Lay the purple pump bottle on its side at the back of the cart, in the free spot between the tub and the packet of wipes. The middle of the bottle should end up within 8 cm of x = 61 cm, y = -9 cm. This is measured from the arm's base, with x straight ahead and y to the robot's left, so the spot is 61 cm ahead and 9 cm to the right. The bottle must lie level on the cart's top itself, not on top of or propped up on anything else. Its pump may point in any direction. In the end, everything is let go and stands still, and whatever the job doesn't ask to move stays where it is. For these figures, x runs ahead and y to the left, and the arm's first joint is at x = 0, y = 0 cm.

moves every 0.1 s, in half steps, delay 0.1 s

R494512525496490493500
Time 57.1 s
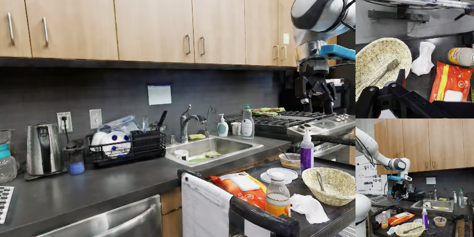C507 R605527410495595470409483462088e646433323

R487524552491480485500
R483530566490476480500
R480536587488470477500
R477540598486468473500
R479538597486468476500
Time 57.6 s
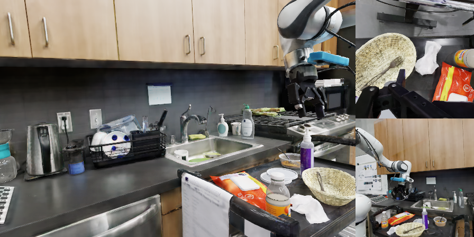C507 R602532418507594466413489452088e640432335

R480538598485468474500
R482536599484468473500
R484530594484468473500
R483532596484468473500
R484532598484466473500
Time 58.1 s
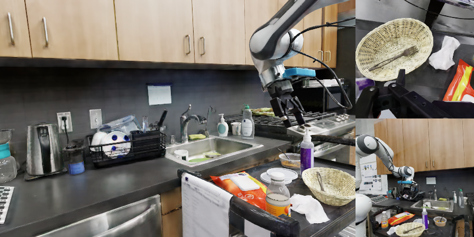C507 R599540433527589462422497438088e628434358

R487530592485470474500
R488532593484468473500
R489534595483466471500
R491528582485470474500
R493532586484468473500
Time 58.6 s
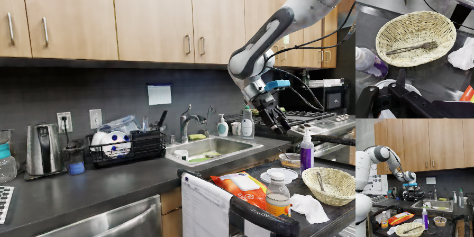C507 R597548448547580463435502424088e616443377

R498536590483466471500
R499524573486472476500
R503528571486470473500
R510528567485468472500
R510518555487474475500
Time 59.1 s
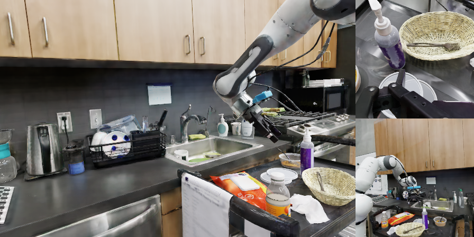C507 R599556459565569467452503413088e607455389

R513520548487474475500
R518518543487472475500
R521514539488472477500
R524510528489476478500
R522504522490480480500
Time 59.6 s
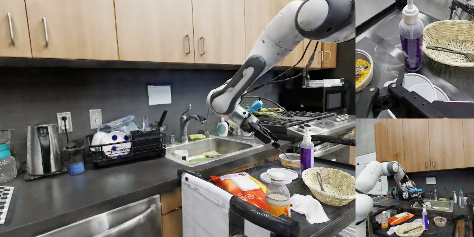C507 R602562465577558474467502406088e602463394

R521498515492484484500
R520494514494486485500
R521492511495486487500
R521492508496486486500
R522494506496486486500
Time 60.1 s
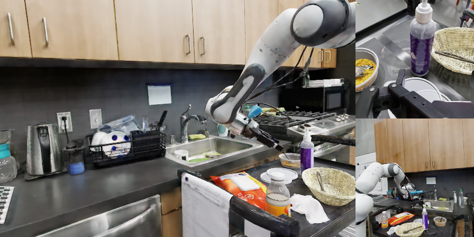C507 R605564467583552478475500403088e600466395

R518494503497488488500
R513492502497492490500
R509490504499494494500
R508488505500496496500
R506486506500496496500
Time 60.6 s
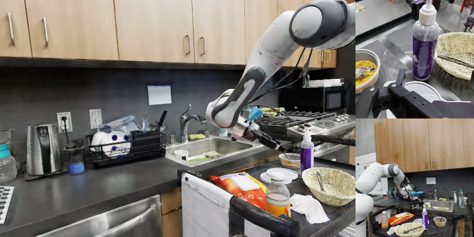C507 R606565466585549480478500403088e599466395

R506486506500496496500
R504488502
R503490501
R502492499
R501494497
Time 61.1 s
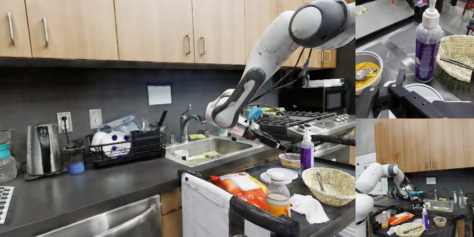C507 R607564467586547482480500402088e599466395

R501496497
hold
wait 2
R526510496
R552524494
R574538491
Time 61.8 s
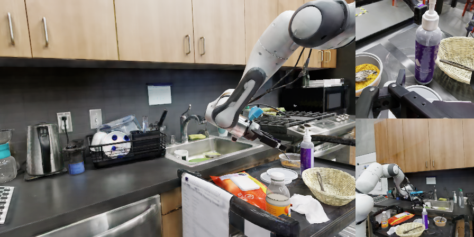C507 R609564467587545481479500402088e599466395

R585550491
R586554488503498505500
R585554486504498507500
R568546485504500507489
R552538485506500506489
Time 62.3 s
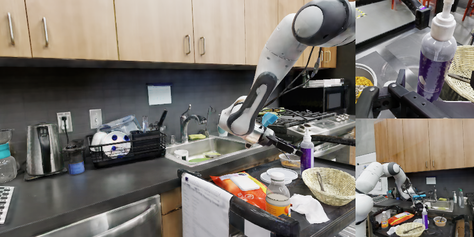C507 R625571465588544480480497402085e603464396

R533530489509500507482
R522524494509500507490
R511518496509500507460
R506514499508500505460
R503514501508500505460
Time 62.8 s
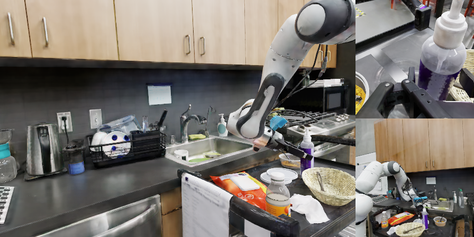C507 R630574463588544481480497402054e605463396

R499514503509500507460
R499514503509502507460
R499514503509502507460
R499514503506502506460
R499514503505500504490
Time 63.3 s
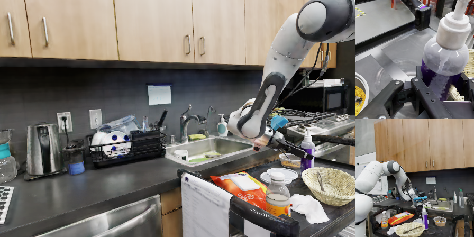C507 R630574463587545481480499402047e605462395

R498514504
R498514504
R496514505
R496496505
R496478505
R498436504
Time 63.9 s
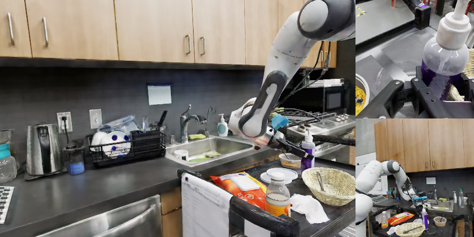C507 R630574463587547482480500402047e607460394

R499394503
R499400498
R502418492
R504448488493500497490
R505470485490500494490
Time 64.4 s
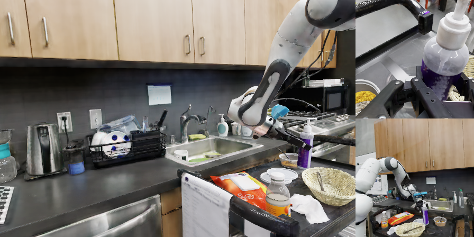C507 R629563465585550484480504402047e609456391

R503478486490500494490
R503480489490500494490
R501480495492500495490
R499484498495500496490
R499486503
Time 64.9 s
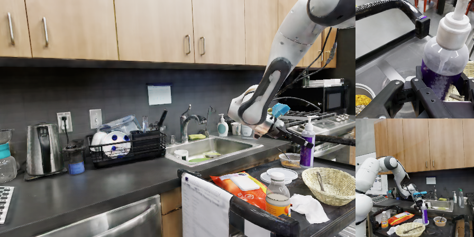C507 R630562463586547482480500402047e609455390

R497490507
R497494507
R496498505
R498502504
hold
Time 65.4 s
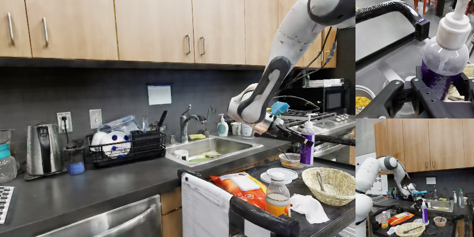C507 R630560463586547482480500402047e609455390

hold
hold
hold
hold
hold
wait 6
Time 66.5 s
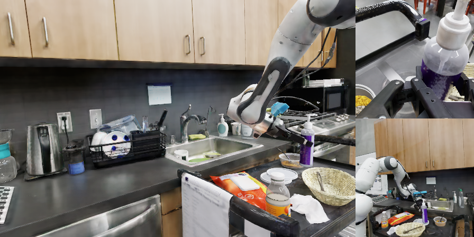C507 R630561463586547482480500402047e609454389

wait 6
R494488501498496515490
R488478507495490531490
R479470512492486545490
R474464511492484556490
R469468507490484562490
R464472503490482564490
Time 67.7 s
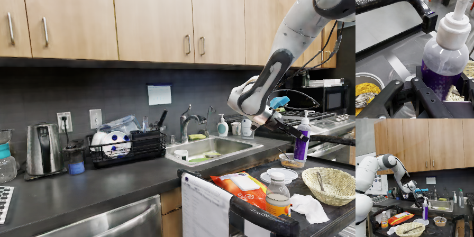C507 R627556469578561486488493401047e613450386

R458480504490482564490
R452488505491480563490
R448494510491480563490
R443498513493480562490
R440502517493482562490
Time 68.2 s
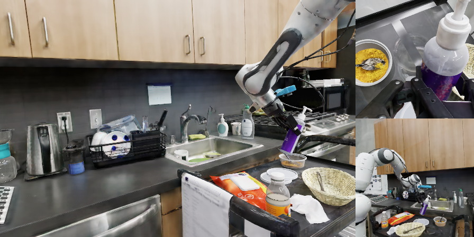C507 R619553473555583488503484401046e620444381

R439504523493482562490
R438508525495482561490
R436508534495482561490
R434512537495482561490
R434516542496482560490
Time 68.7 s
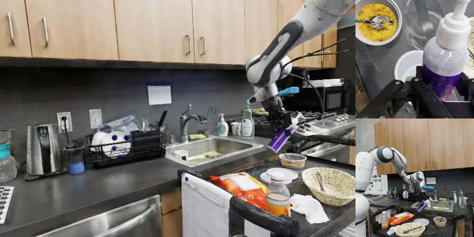C507 R610555476526596486519481404046e624444381

R434528546496482560490
R435536551496482560490
R437546554496484560490
R440550555496484560490
R442556555498484562490
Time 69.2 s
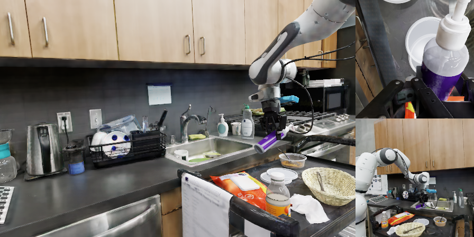C507 R600561481496598480536483408046e627448387

R444558554499486561490
R448564554499486561490
R452568552498486559490
R458576551500490551490
R462576546501494541490
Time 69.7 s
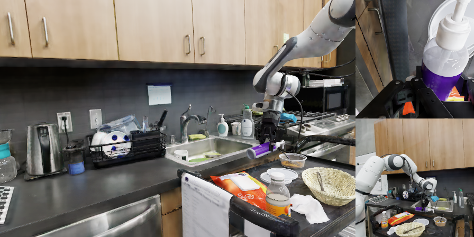C507 R593575485468591473550492414046e631458398

R466568541501498532490
R470540536503502524490
R475528536506504517490
R480520533506506515490
R483518531507506512490
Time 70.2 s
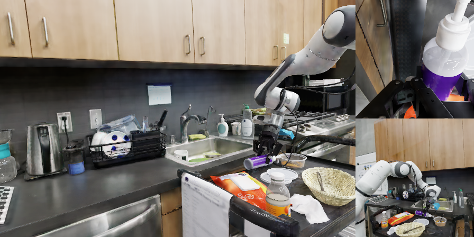C507 R590587487461587469554494416046e633467407

R485518530507506512490
R487518529507508512490
R489512528509508511490
R489508528508508509490
R489508525508506509490
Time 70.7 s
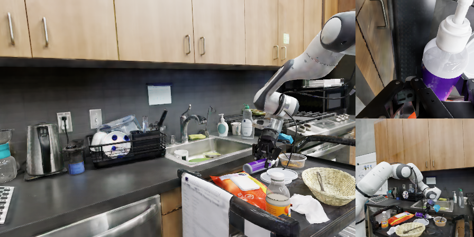C507 R589592488461587469554495416046e633470408

R489510525506506510490
R489512525508506509490
R491508524508508509490
R491508524508508509490
R491508524508508509490
R491508524508508509490
R491508524508508509490
R491508524508508509490
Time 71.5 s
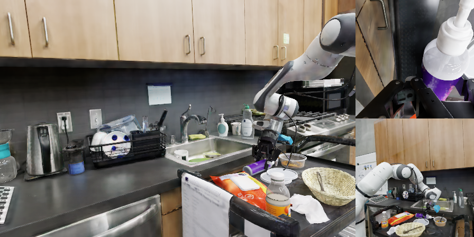C507 R589593488460587470554496416046e633471409

R495508519505506509490
R498508513503504505490
R500508507
R500508504
R499508503
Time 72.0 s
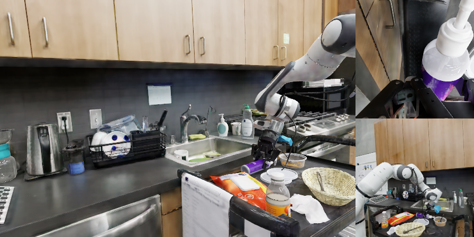C507 R588593490456585473552499414046e634472409

R499508503
R500504504502500499514
R500500504502500499514
R500500504502500499514
R501496502500500500507
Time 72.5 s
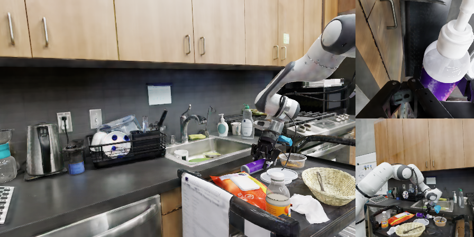C507 R588594491456586474551500414061e635472409

R503488501
R504480502
R509466507500498500506
R514456508499498498506
R526432512497498499527
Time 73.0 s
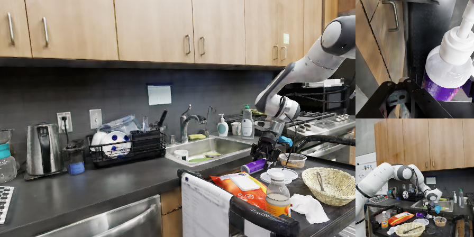C507 R589593493455586475550502414066e635472410

R538410512496498500522
R555380514495496499519
R565360515493496497510
R565360512495496496500
R562370507494496494500
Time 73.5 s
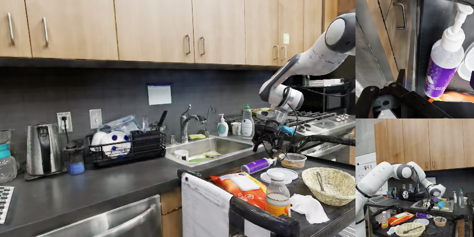C507 R596578500453585477550504413088e638470408

R545410494493496492500
R530444484492496491500
R519472477492496491500
R514482473491496489500
R514484473491496489500
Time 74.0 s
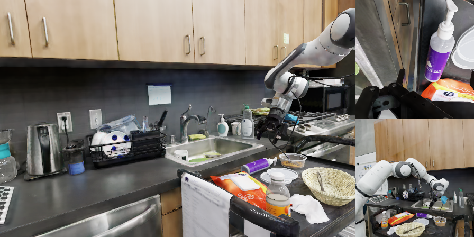C507 R600568503452585477550505413088e640468407

R514484473491496489500
R511482479494498490500
R506482487496498493500
R503486493
R502494496
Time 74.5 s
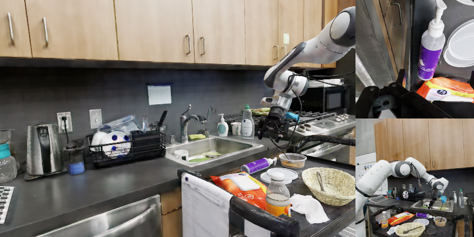C507 R601566500456586473552500415088e639467406

hold
R500504500
R500506500
R498504501
R498504501
R498504501
R498504501
R498504501
R498504501
R498504501
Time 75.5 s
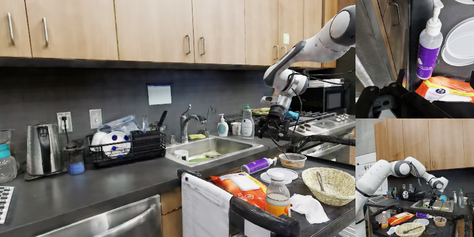C507 R602566500456586473552499415088e639466406

hold
hold
hold
hold
hold
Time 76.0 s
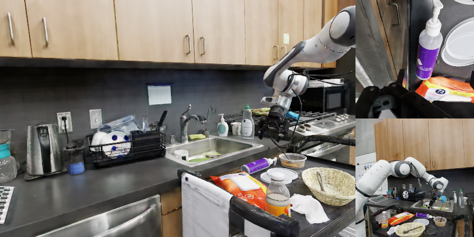C507 R602566499456586473552499415088e639467406

hold
hold
hold
hold
hold
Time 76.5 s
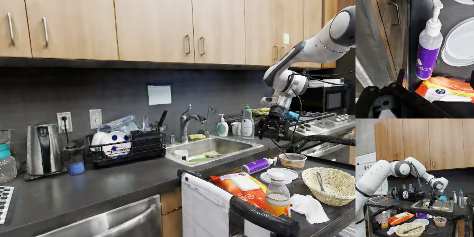C507 R602566499456586473552499415088e639467406

hold
hold
hold
hold
hold
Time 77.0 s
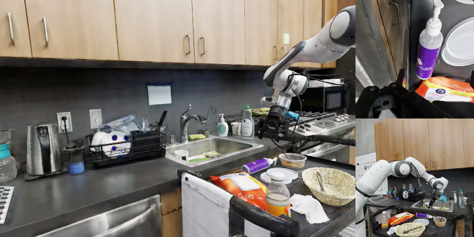C507 R601566499456586473552499415088e639467406

done
